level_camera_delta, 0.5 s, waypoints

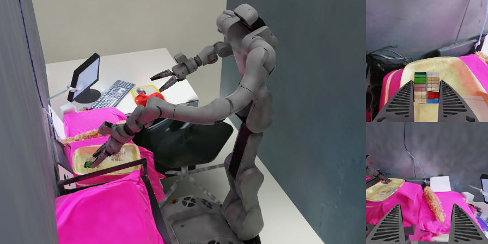R -142 1070 1918, -86 36 -36, -39 -1 92, 119. L -401 1188 1429, -69 72 0, 0 0 100, 63. Base. Camera 1276, 0 56 83, 100 0 0

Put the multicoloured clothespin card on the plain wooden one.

R500500500500500500499 L557478556523499502495 B500500500
